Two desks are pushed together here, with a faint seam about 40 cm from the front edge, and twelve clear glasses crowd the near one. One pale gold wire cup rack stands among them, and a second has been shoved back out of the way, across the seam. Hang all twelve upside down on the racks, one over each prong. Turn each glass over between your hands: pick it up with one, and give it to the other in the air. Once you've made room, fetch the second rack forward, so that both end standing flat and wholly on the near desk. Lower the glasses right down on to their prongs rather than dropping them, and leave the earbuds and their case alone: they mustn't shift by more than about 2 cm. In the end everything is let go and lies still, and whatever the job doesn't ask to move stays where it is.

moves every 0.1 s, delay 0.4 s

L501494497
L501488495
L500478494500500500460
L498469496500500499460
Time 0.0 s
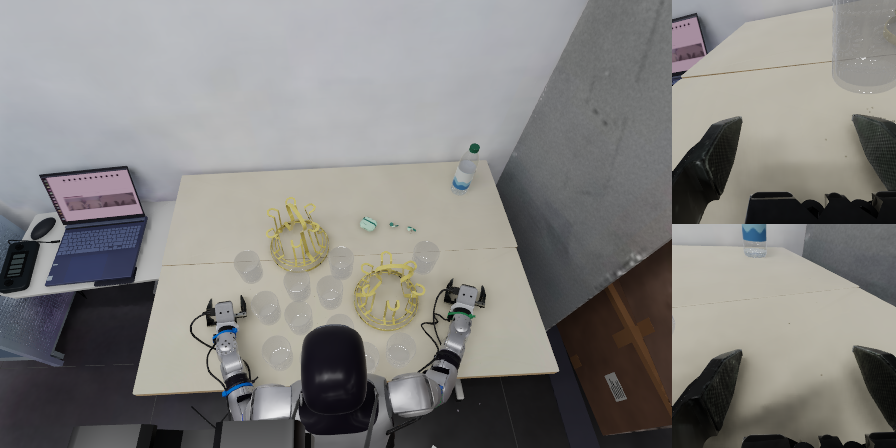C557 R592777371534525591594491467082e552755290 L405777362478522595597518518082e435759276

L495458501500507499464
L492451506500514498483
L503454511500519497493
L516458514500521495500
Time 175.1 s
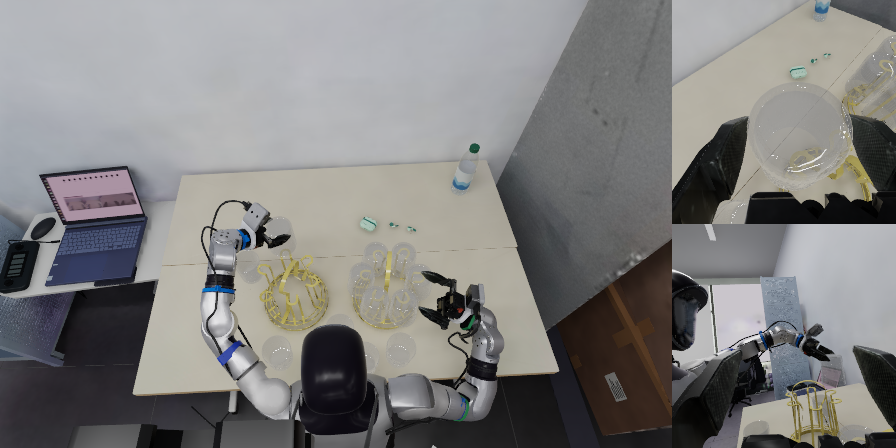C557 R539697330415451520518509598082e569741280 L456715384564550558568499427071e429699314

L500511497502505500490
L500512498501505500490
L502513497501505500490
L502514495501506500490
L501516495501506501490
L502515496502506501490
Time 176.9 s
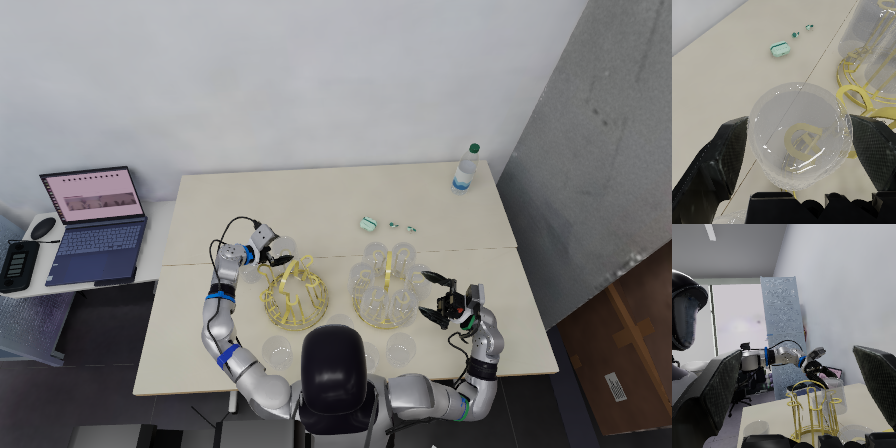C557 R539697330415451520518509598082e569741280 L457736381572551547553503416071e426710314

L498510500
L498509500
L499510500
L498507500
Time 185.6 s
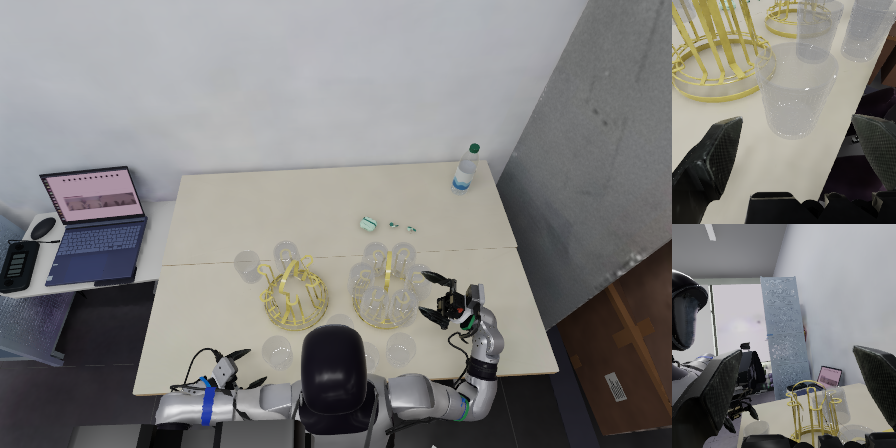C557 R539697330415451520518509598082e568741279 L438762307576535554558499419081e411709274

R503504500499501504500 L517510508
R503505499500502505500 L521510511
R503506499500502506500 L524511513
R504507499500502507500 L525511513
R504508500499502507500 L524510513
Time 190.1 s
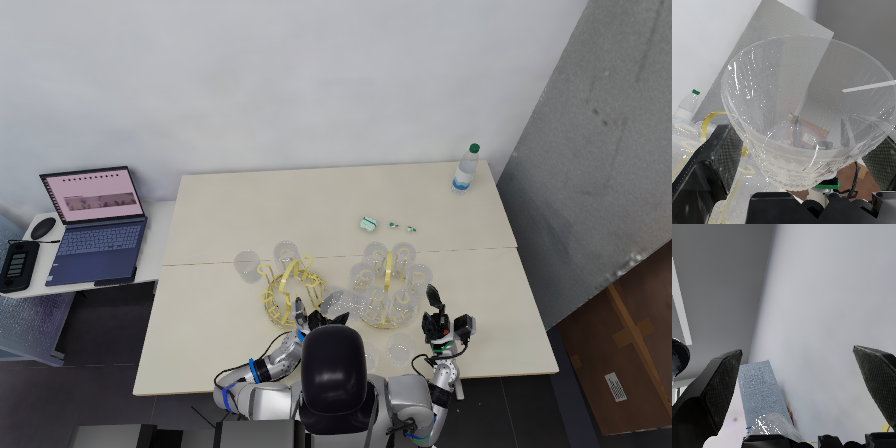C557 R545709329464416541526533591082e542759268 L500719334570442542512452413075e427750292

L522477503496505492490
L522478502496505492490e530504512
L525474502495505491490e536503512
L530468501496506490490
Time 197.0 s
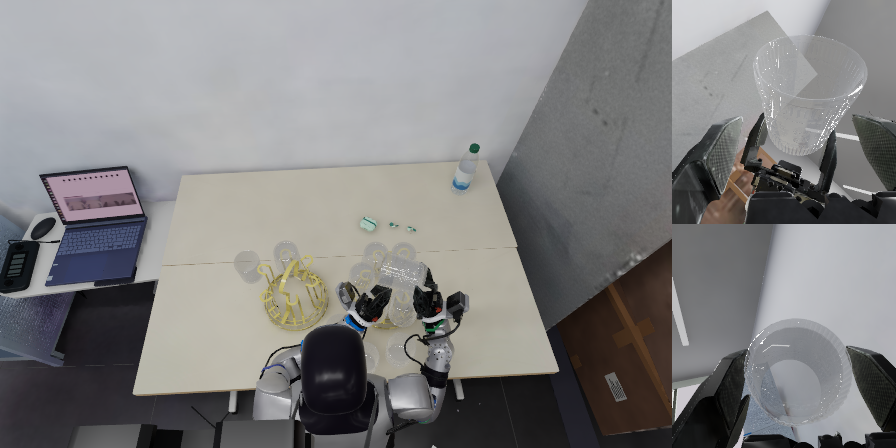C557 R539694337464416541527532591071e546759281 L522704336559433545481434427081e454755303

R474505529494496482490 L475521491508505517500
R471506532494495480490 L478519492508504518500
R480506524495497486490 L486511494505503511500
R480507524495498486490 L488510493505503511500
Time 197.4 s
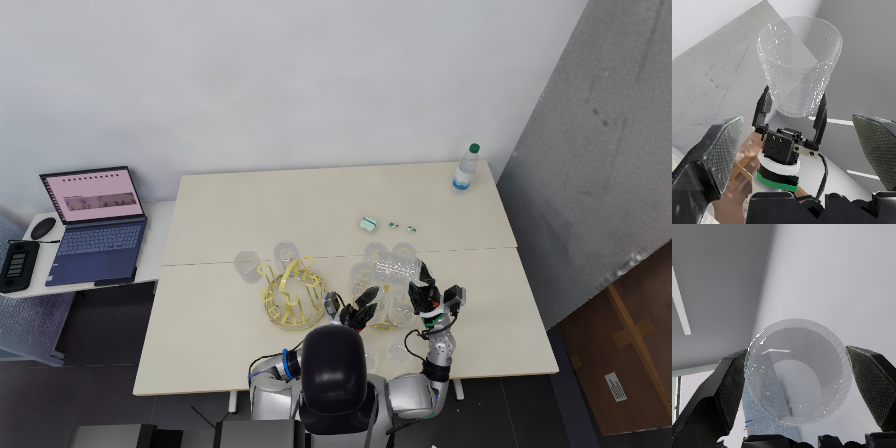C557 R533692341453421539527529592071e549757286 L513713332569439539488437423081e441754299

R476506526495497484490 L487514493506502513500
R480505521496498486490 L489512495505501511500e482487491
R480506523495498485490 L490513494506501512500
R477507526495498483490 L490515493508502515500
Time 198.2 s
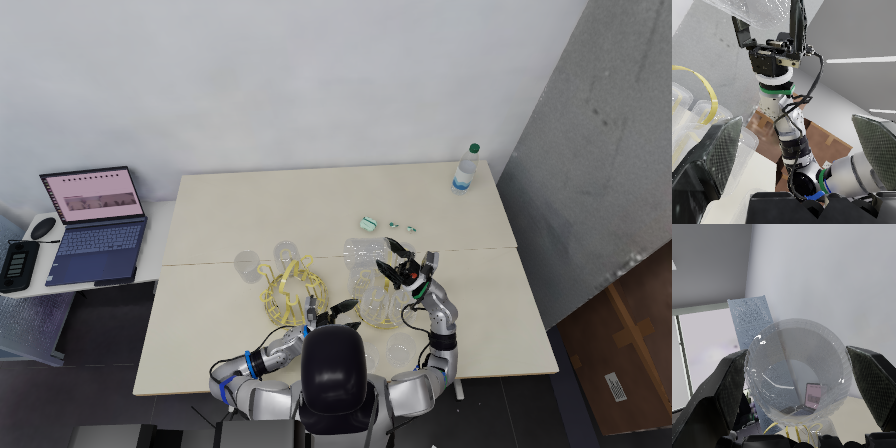C557 R516693356423449537528524593071e556746302 L504724327589463526504449414081e421742294

R473513526494498477490 L491522494510503520500
R474514525495498477490 L491524495511503521500
R476514524495499477490 L490524497510503521500
R476514523495499477490 L489525498510503521500
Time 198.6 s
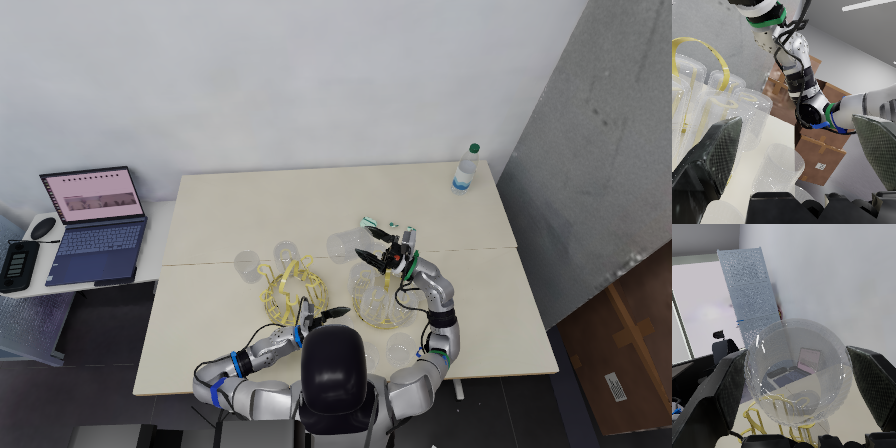C557 R504696365410474535530520593071e556735313 L500732323597485519512460409081e416733292

R477514521495500477490 L487525500509502522500
R478513520496500478490 L485524501509502522500
R477515518496499478490 L480522503508501522500
R478514517496499477490 L475521505508500522500
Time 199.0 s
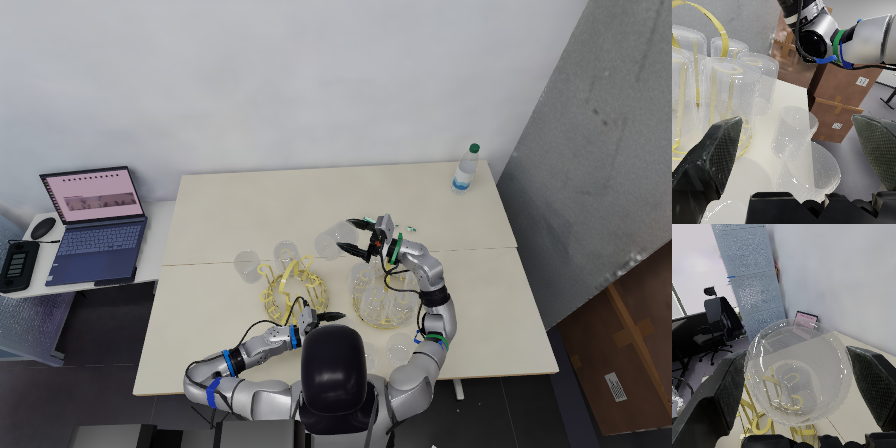C557 R493700371405502531531515594071e552723321 L498741321599508514516475405081e413727291

R478515514496499478490 L468517508507499521500
R482515513497501481490 L465513511506499519500
R487509510498501487490 L470509511504499514500
R491506508499501491490 L476508513503498509500
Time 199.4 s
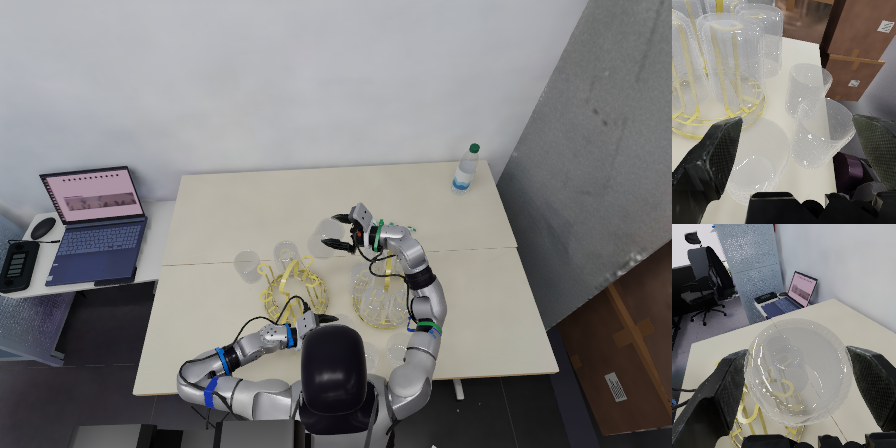C557 R483704376408529526530510595071e543712327 L492749321594533513518488402081e412720289

R490503506500500493490 L479508515502498507500
R489502504501500494490 L480508516502498506500
R490499503502500496490 L483506513501498505500
R496497502 L492506509501498503500
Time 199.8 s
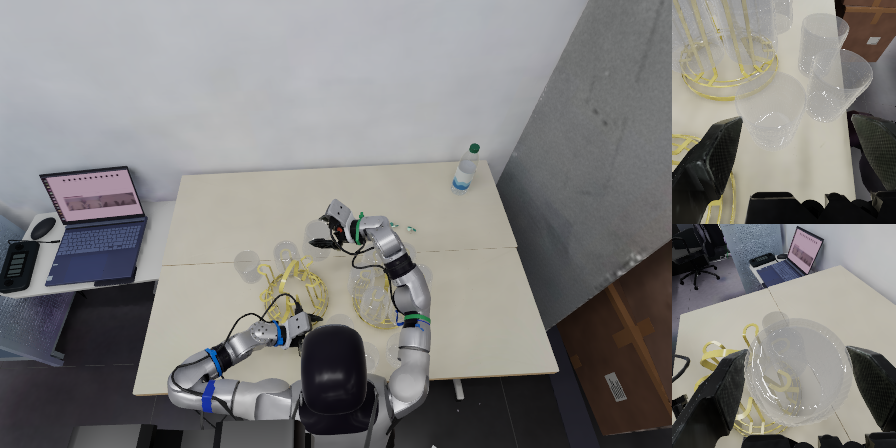C557 R476710379415547523531509595071e534705329 L482753323586549514518496402081e411714286

R497496501 L498507507
R497495500 L501508506
R498496500 L500508506500497501500
R498496499 L500508505500497501500
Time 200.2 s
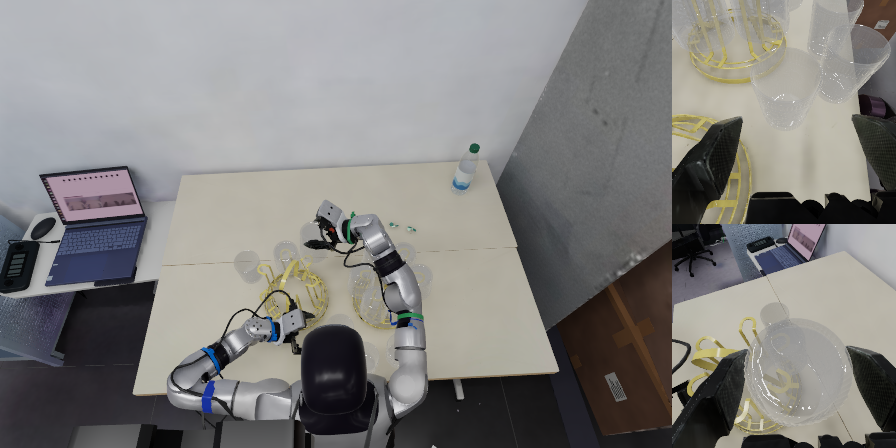C557 R473713379417552522530508595071e529703329 L478755325584553515518498402081e411714286

R498495499 L500508505
R498493499 L499507505
R498492500 L497505504
R499491500 L496503504
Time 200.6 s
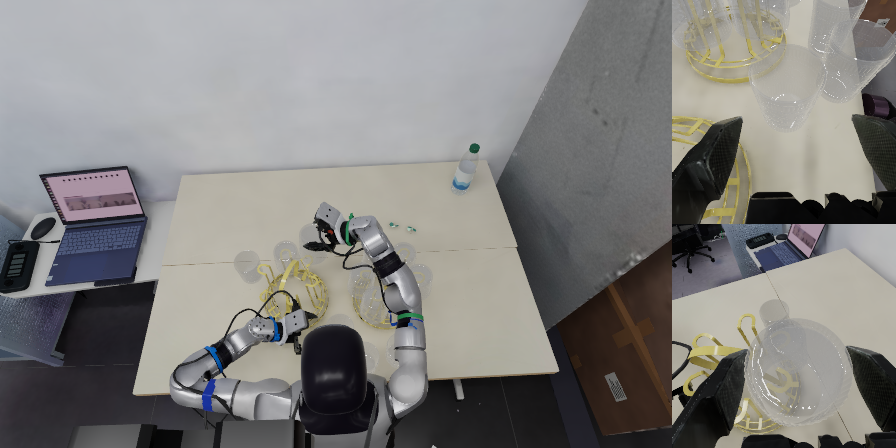C557 R472715378418553522530507595071e530704329 L480758326584553514518498402081e411716288

R499491501 L496501504
R499490501 L496501503
R499490501 L496501503
R499492501 L496501503
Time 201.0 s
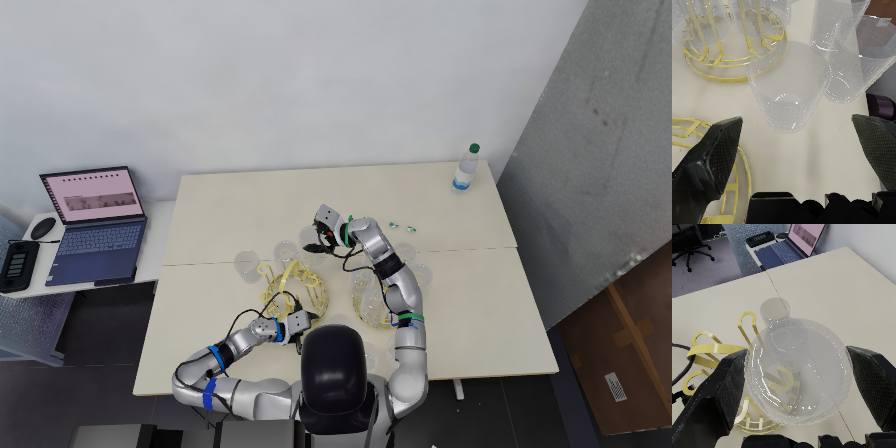C557 R472716378418553522530507595071e530705329 L480759326584553515518499402081e412718289

R499494501 L497500503
R499497500 L498500503
L499499502
hold
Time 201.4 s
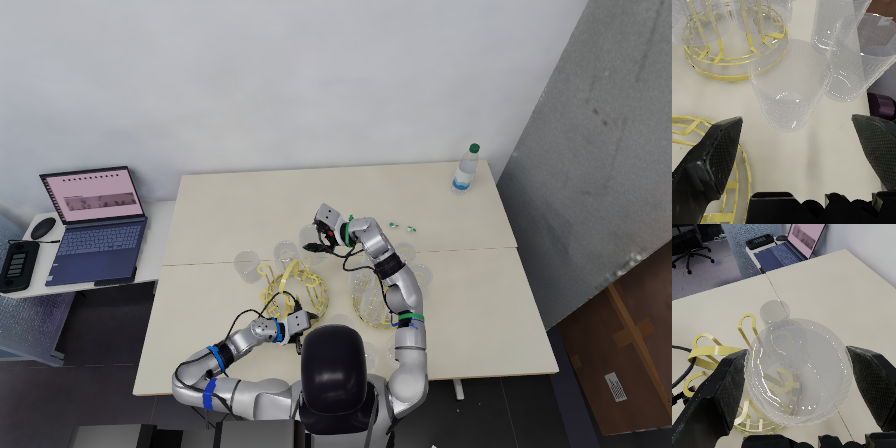C557 R472715378417551523530507595071e530705329 L480760326583554515519498402081e412718289

hold
hold
hold
R499504501501498500490 L505503500
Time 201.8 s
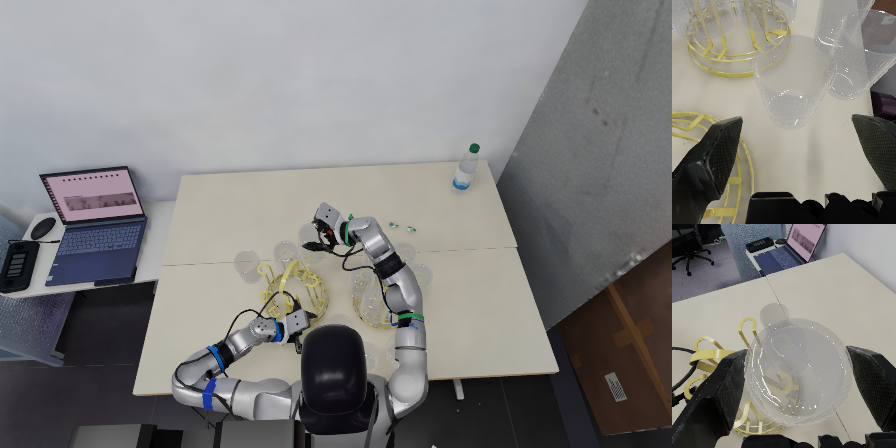C557 R472714378417551523530506595071e530705329 L479760327583554516520499402081e412717288

R498507501502496499490 L510506501
R499511501502496500490 L517512502
R501515501500496500490 L520515502
R500516499499495500490 L521518503
R498514498500495501490 L521520504
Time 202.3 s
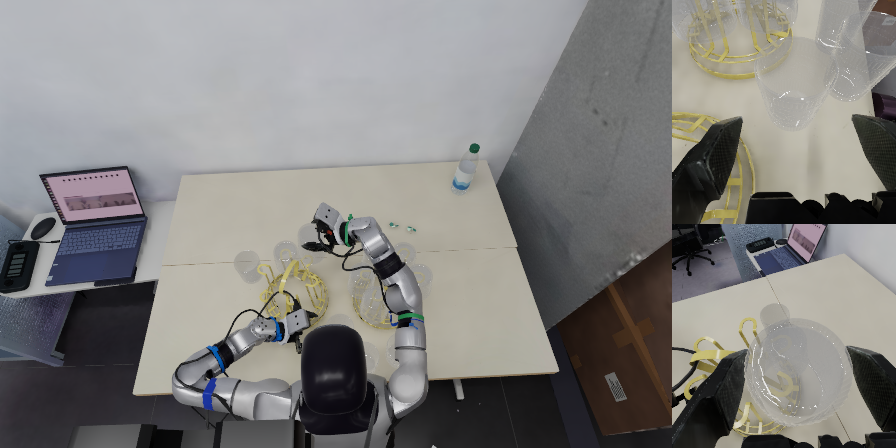C557 R471714378416550522528505596071e530705329 L481760327583553517520498402081e412719290

R497517497500495500490 L520519504
R496518497501494499490 L518518504
R495519496502492497490 L514514503
R497522498502492497490 L510511502
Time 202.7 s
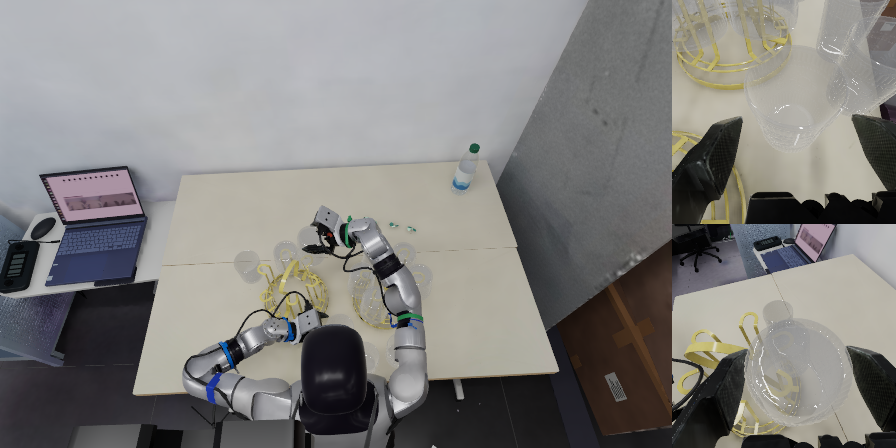C557 R471718378415550518523505597071e530708329 L489765328584552516520497402081e415726295

R499525498501495497490 L505506501
R500526499501497497490 L502503500
R500525498502498497490 L501501500502501501477
R499522499502499498490 L502500500502501501477
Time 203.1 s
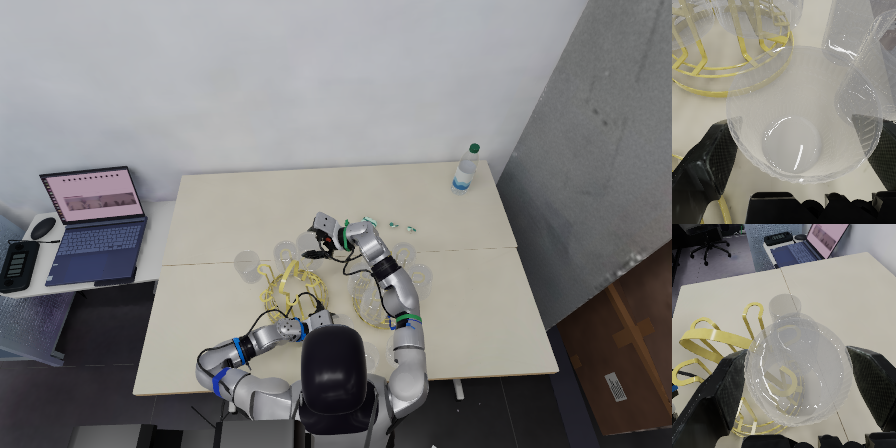C557 R469725376415551511515503599071e529711330 L495770330583553516521497402081e418732299

R499515499 L502500500501501501483
R499512500502500499490 L501500500501501501483
R498512499 L501500499501501500483
R499513498
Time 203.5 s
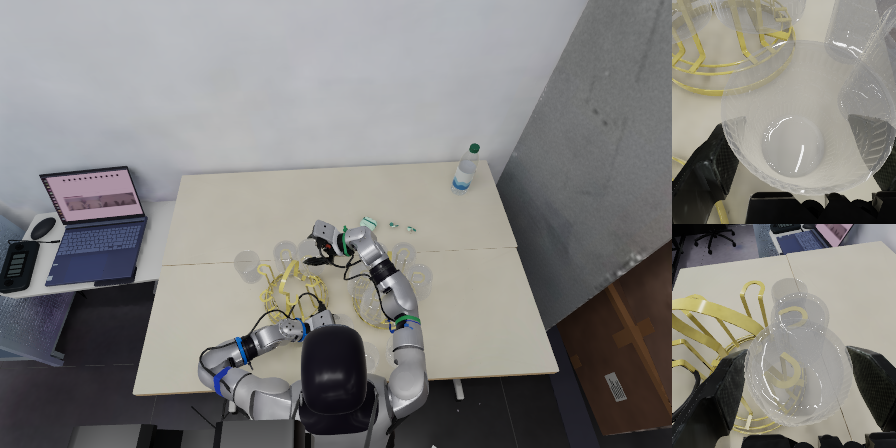C557 R469733376416553509512502599071e529715330 L495770330583553517521497402075e419733300

R499512498501499499490
R499510499
R499509500
R500507499
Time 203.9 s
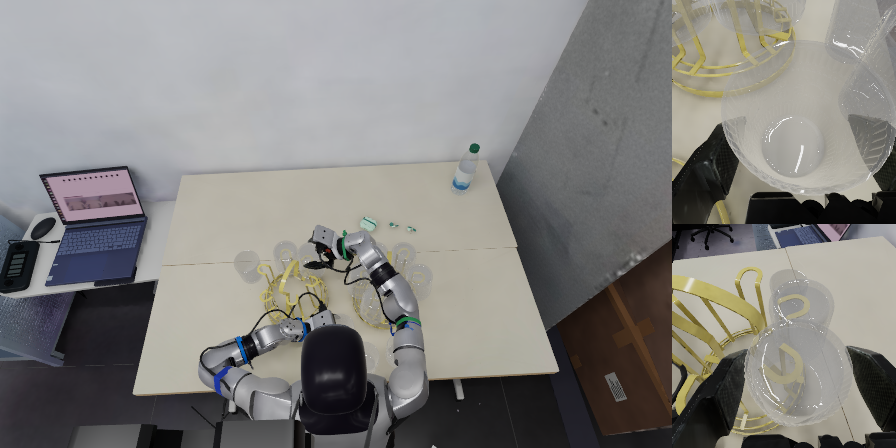C557 R469738376416554510513500599071e530718329 L495770330583554517520499402076e419733300

R500508499500500499490
R500508499
R500506500
R499504499
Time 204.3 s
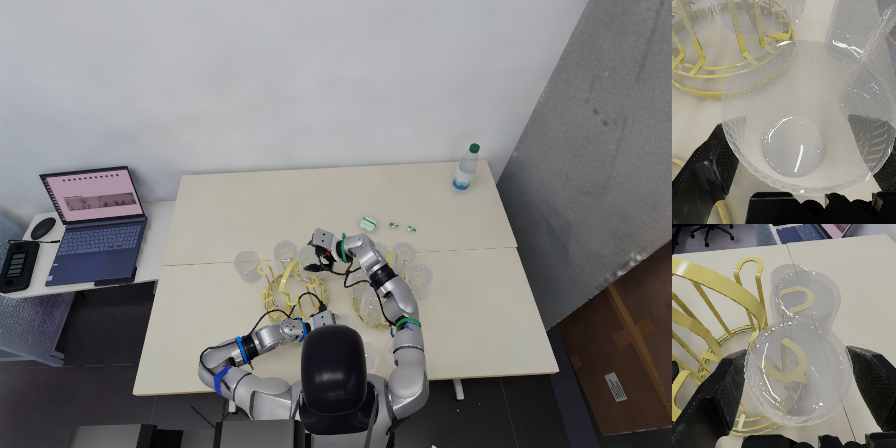C557 R469740375417554510512499599071e530719329 L495770330583554517520499402076e419733300

R499503499
R500502499
R500503499
R500502499
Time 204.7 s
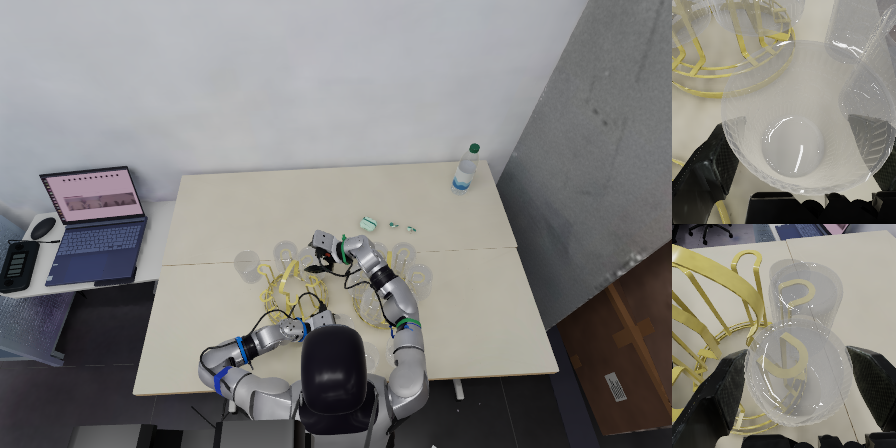C557 R469741375417555510512499599071e530720329 L495770330583553517520499402076e419733300

hold
hold
hold
R500501500 L500492500
R500502500 L500484500
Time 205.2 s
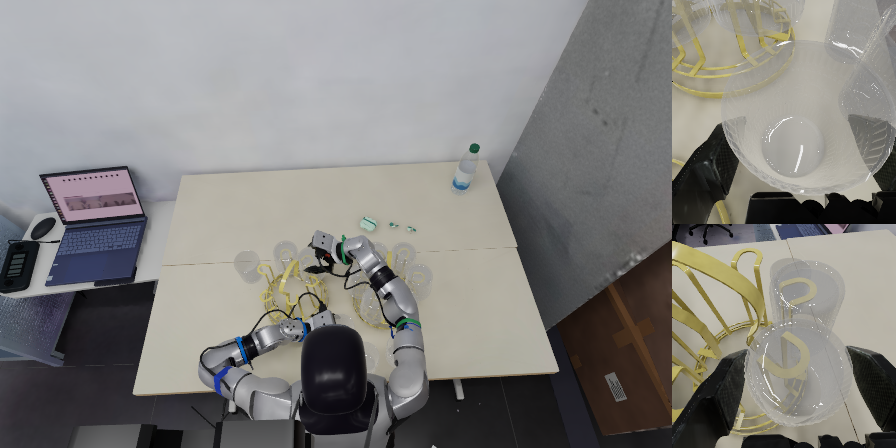C557 R469742375417555510512499599071e530720329 L495770330583553517520499402076e419732300

R500502500500500500514 L499472500
R500501500500500500512 L500461503
R500502500499500499510 L501455501502500495490
L501453498502500492490
R501502500 L502461498502500492490
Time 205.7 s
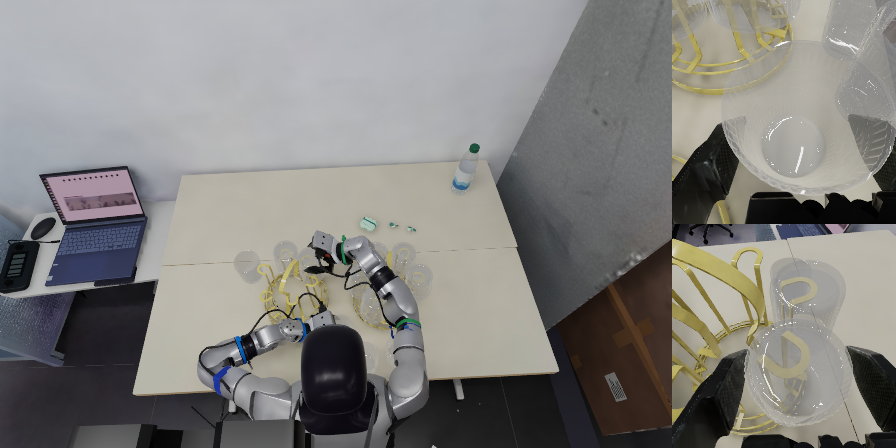C557 R468742375417555510511499599072e530720329 L494768329581556516520498402076e418730300

R506498499 L505459497502501489490
R511493498 L508454497501502485490
R513490497 L508454497501502485490
R513487495 L510452496501502482490
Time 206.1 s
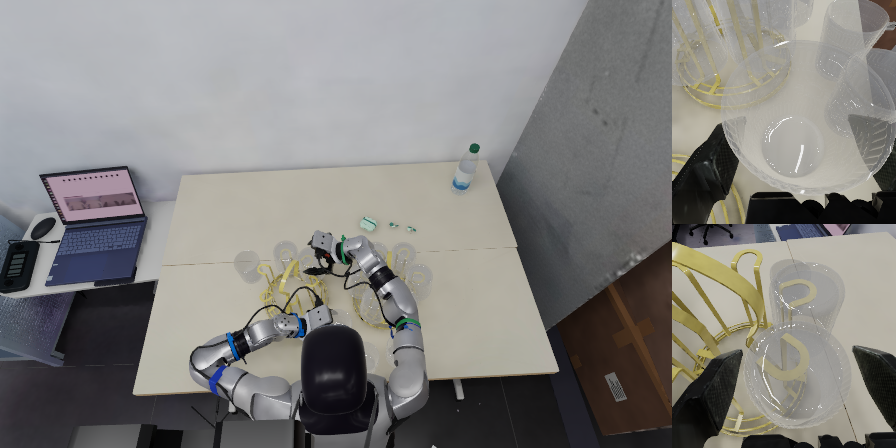C557 R468742375417554511512499599082e530720329 L493755329583553517521498402076e416724299

R517483495 L511452494500502481490
R513487495 L509461496501501484490
R516481493499500503500 L510461496500501484490
R523474491499500505500 L511460496499502482490
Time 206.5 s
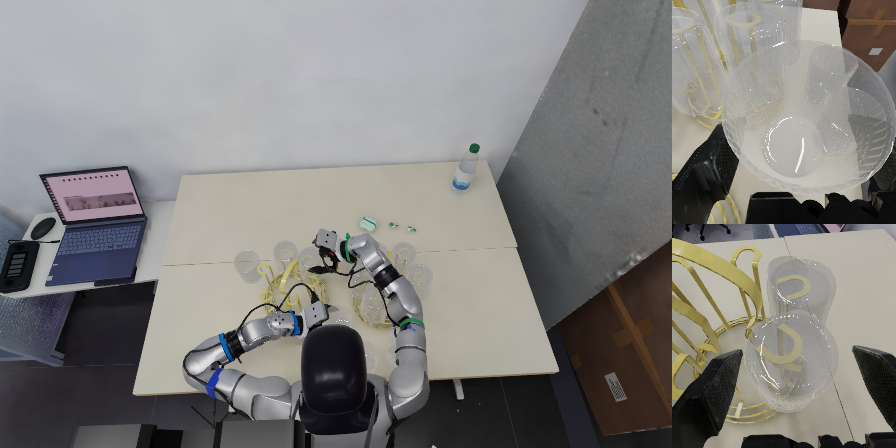C557 R473739375418556511512497599082e533719329 L495744327590541515518495402076e415720297

R533465486500501512500 L513454496498502478490e503511505
R532463479500501519500 L514453497498502477490e505514507
R531460476502501524500 L512453498498501478490
R528459475502501525500 L511454498498501478490
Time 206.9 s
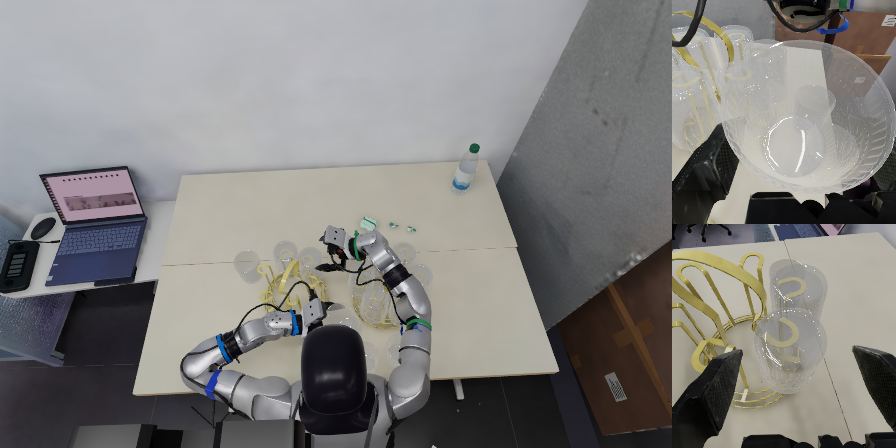C557 R481732375417555513513497599082e541718327 L499732324596524512515491401076e414721297

R524462475503501526500 L510455498497501478490
R524464476503502526500 L509455498497501478490
R525468476503503526500 L507456499496501478490
R527469476503504526500 L506456498496501478490
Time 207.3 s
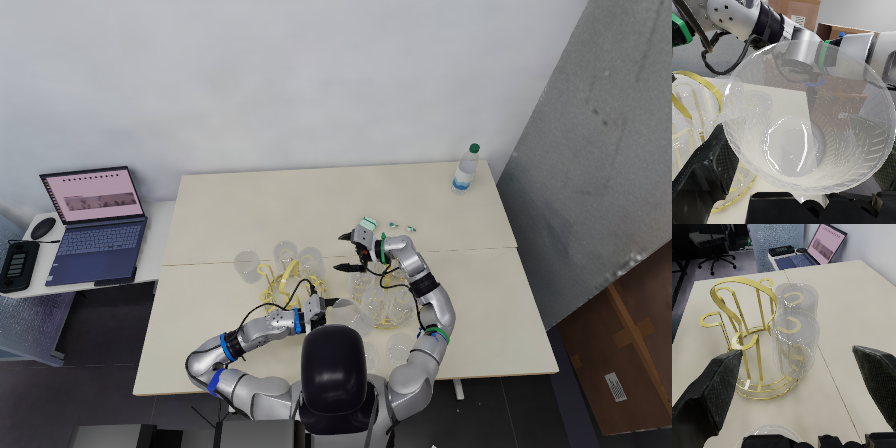C557 R493722368408535514516502599082e554721320 L504719322600501509509485402076e416725299

R527475475503504526500 L504456500495501478490
R527476475504504526500 L503457501495500479490
R528480474504505526500 L502459503493500480490
R528484473503505525500 L501461504492500480490e525517514
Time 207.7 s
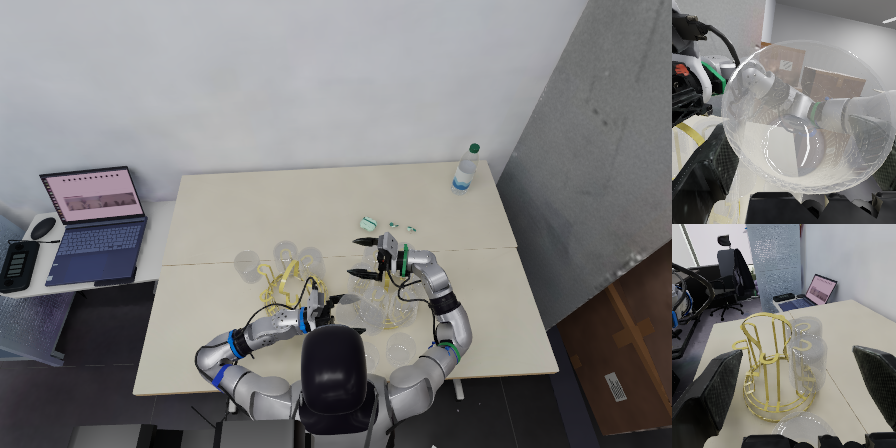C557 R503714360402508518519508598082e562729310 L508707321597477507502479402076e421730304

R528486473502506525500 L502465508491500481490e528518513
R528486473503506524500 L501467512490499481490
R527489474502507524500 L502474519489498483490
R527491475501507523500 L502477521488498483490
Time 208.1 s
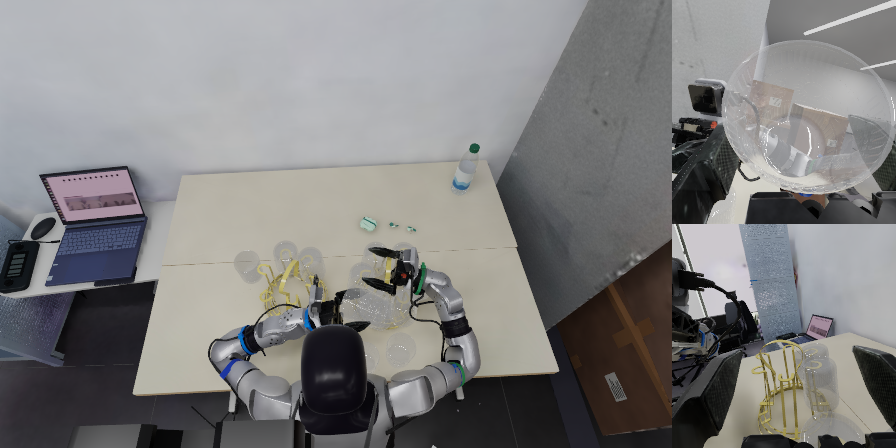C557 R512710352405479524521514597082e566738298 L510694320590456508495472404076e427735309

R524491477500507523500 L505486525487498486490
R523491479500507523500 L506492527487498487490
R520493481499507523500 L508498529486498488490e530515498
R519496483498507522500 L508503530485497488490e530516495
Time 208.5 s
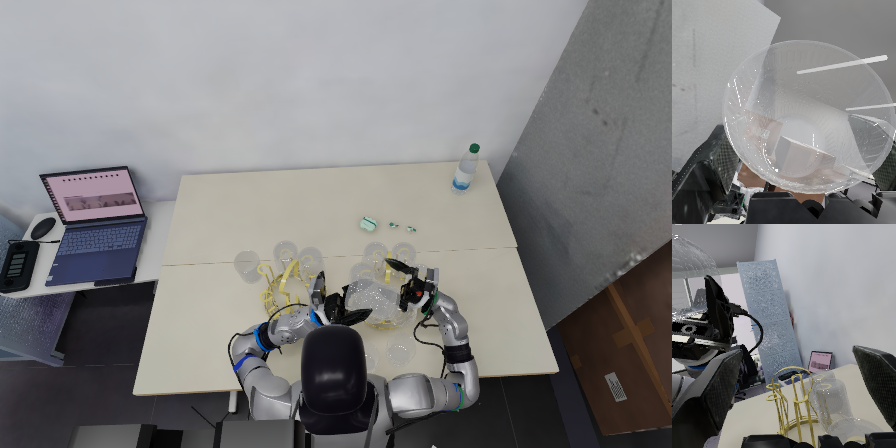C557 R522708344418453532524521595082e564746285 L511685325578440515487461409076e437741312

R516499485497507521500 L508507528486498490490
R513500488497506518500 L506508525488497492490
R508500491498504513500 L506506515493499495490
R504501494498502511500 L504505510495499495490
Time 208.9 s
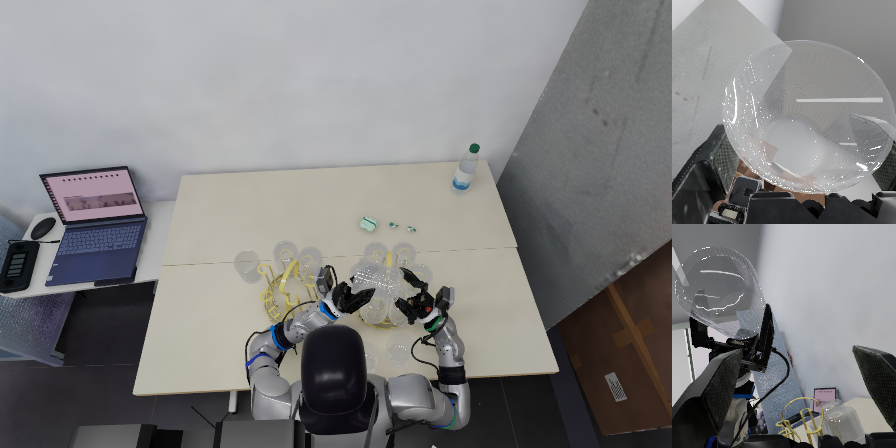C557 R530705337438432539525530592082e558752275 L514685334568432527481447417076e447746313

R503502496497502510500 L504504507496500496490
R503503496497502510500 L504504506496500496490
R501503497497501507500 L503502504498500497490e510505495
R499501499497500504500 L503501502498500497490e510505494
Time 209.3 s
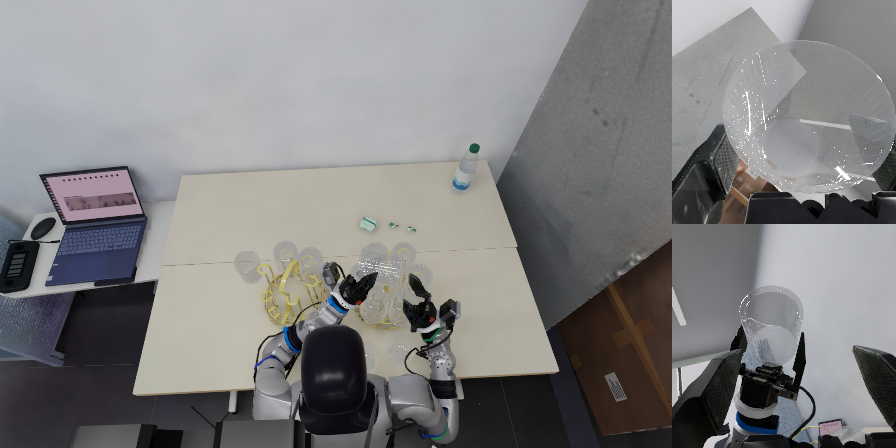C557 R534704334454423544526536590082e551756269 L515688342562432538480438424076e453749311

R497499501497500502500 L502499501499500497490
R497497503497500502500 L501498501499500497490
R496496503 L501499502499500497490
R497499502 L501498500500500497490
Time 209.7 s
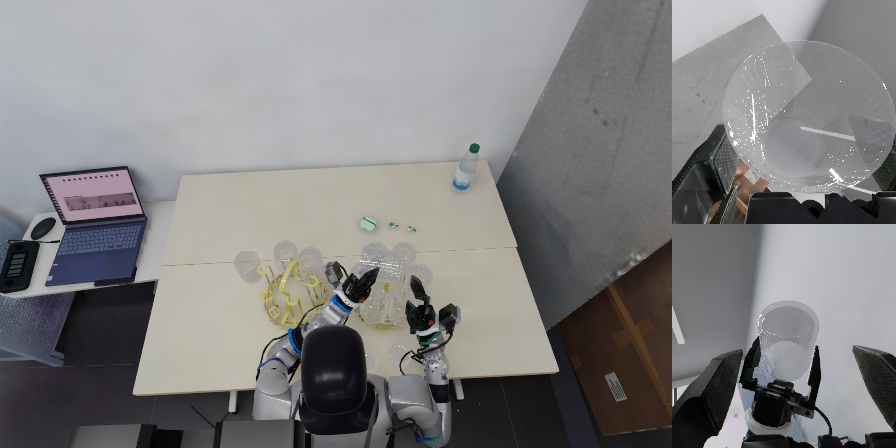C557 R535704334462420546525539589082e548757268 L517691345560433543478434428076e455751309

R498502501 L501497498
R498503500 L500495496
R498503500 L501495495502502498490
R498504500 L501495495502502498490
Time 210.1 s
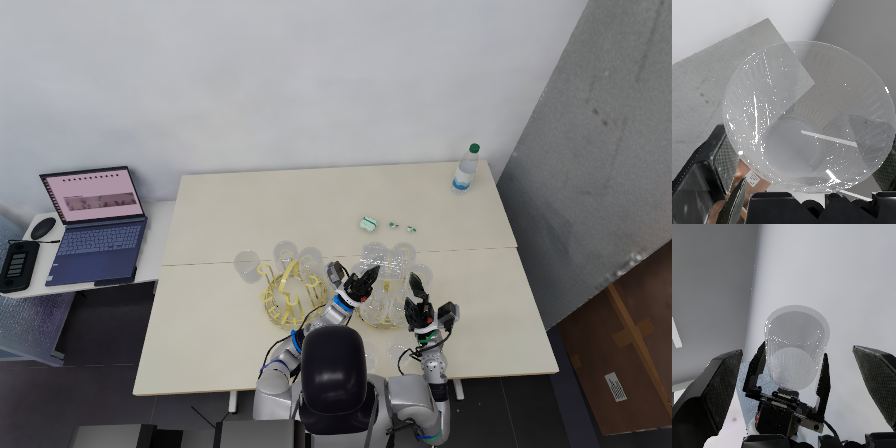C557 R534702335463419547525540588082e548758269 L517693347559433546478432430076e457752308

R498504499 L501495496
R499503499 L501497497
L501498498
L500498499
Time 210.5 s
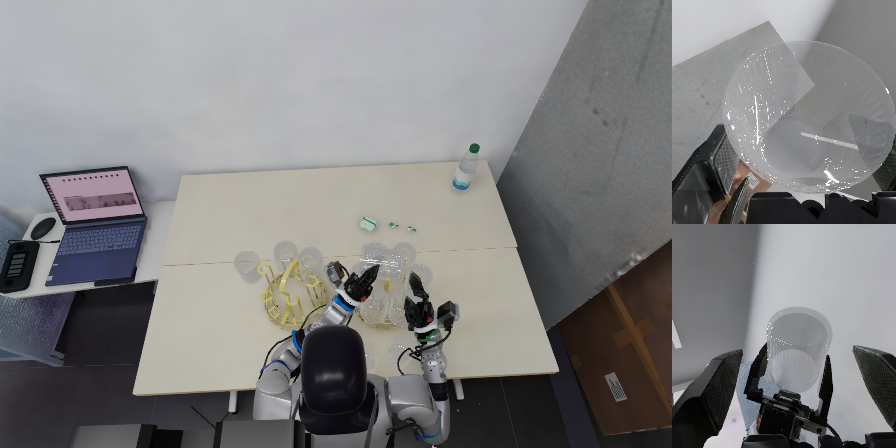C557 R534702335464420547525540588082e548758269 L517692346558432546477433430076e457752308

hold
hold
hold
hold
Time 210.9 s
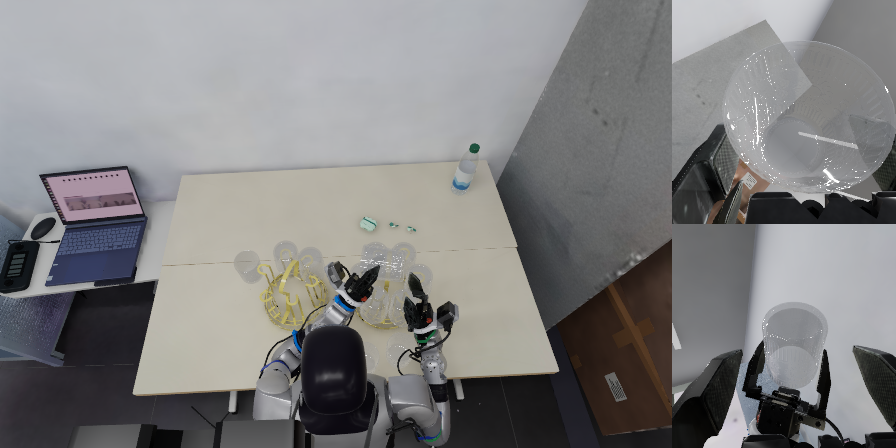C557 R534702335463420548524542588082e548757269 L517692346558432545476433429076e458752308

R499497502
R497493504
R496487508
R495483510
R494480512
R493480513
R493481513
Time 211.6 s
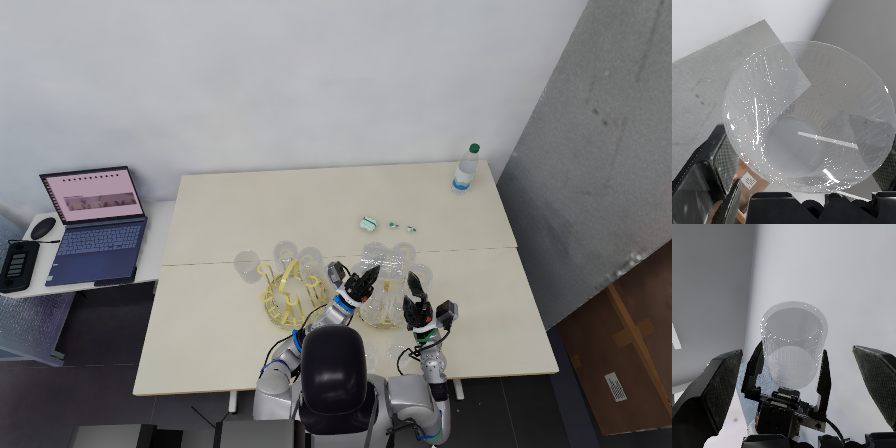C557 R533700336463420548524541588082e549758271 L517691346558432544476434429076e458752308

R494483513
R496488510
R497491508
R499495506
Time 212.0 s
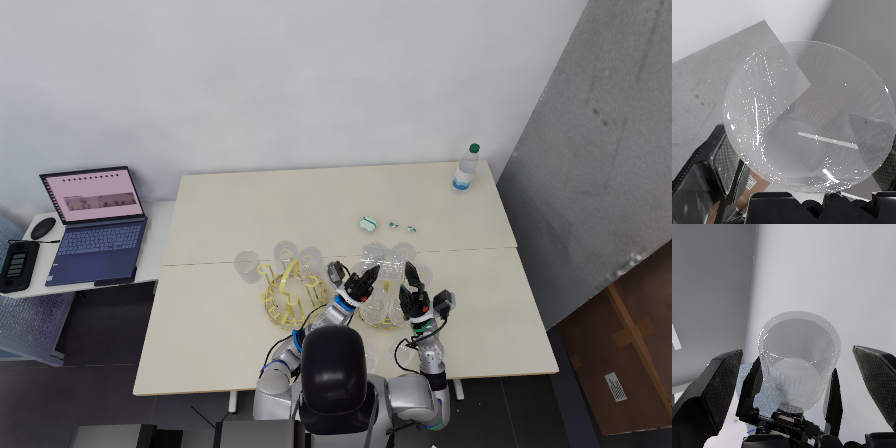C557 R530693339463420547524541588082e550758279 L517691346558431544476434429076e458752308

R499497504
R500499503500501500474
R501499502500501500474
R500499501501500499485
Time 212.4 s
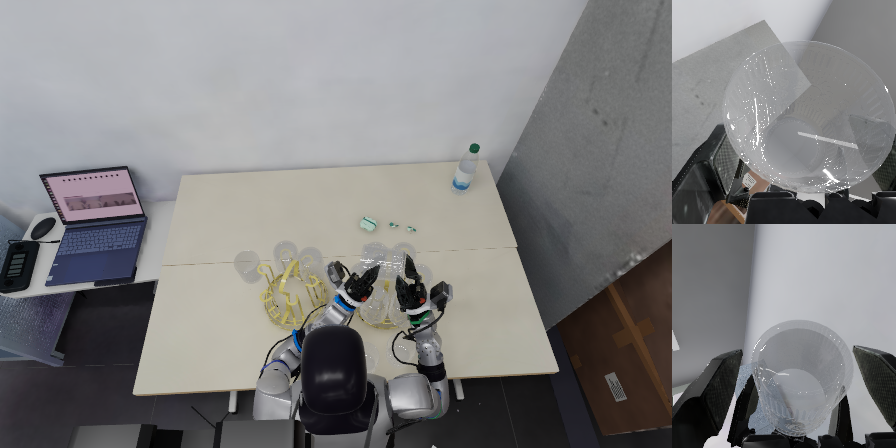C557 R528689342463420548524541588082e550757284 L517691346558432544476434429076e458752308

R500499501501500499486
R500499500501500499486
R501499500501500500486
hold
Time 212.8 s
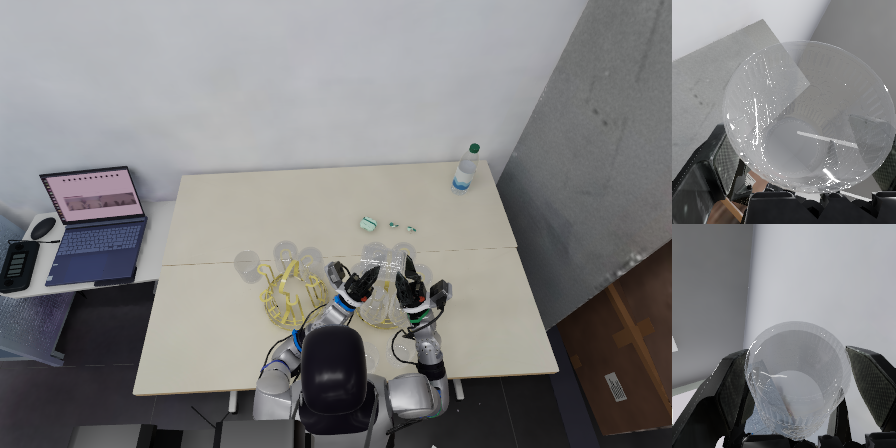C557 R528689342463421548524542587070e550757285 L517691345558431544475434429076e458752309

hold
hold
hold
hold
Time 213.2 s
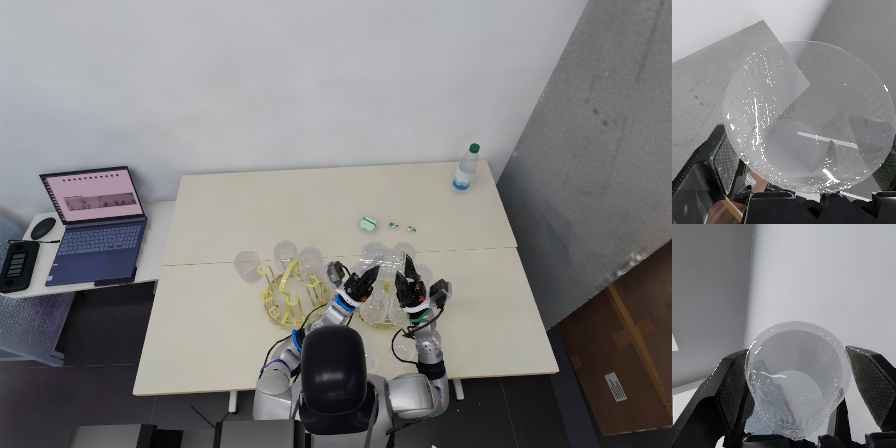C557 R528689343463421548524542588070e550757285 L517691346558431544476434429076e458752309

hold
L501501499500500500514
L501501499500500500507
L500501500500500501506
L501502500
L501502500
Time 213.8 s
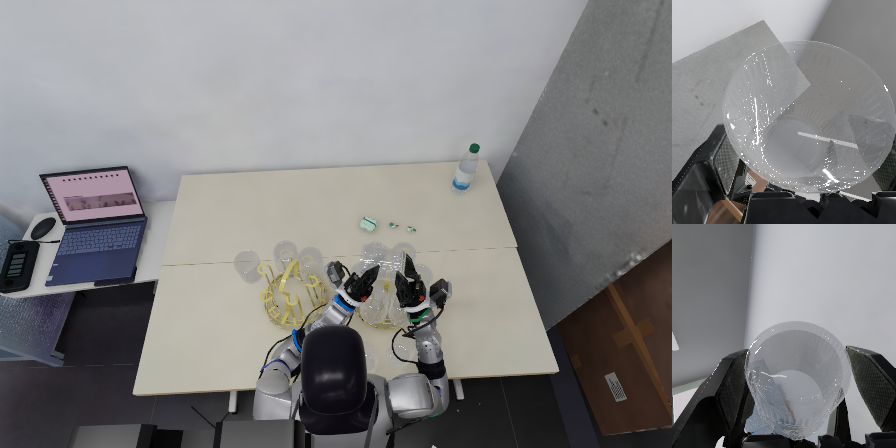C557 R528689343462420548524541588070e550757285 L517691346558431544475434429076e458752309

hold
hold
hold
L497504498
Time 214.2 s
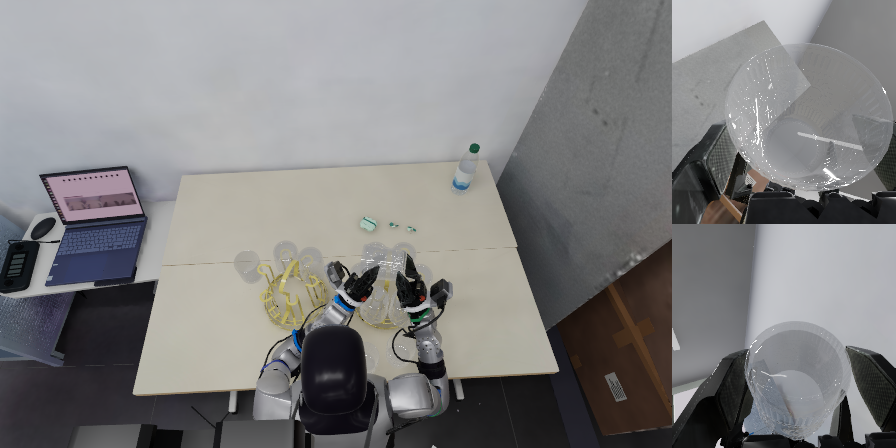C557 R529689343463420547524541588070e550757285 L517691346558431544476434429081e458752309

L494508496
L487515491
L482520487
L481523483
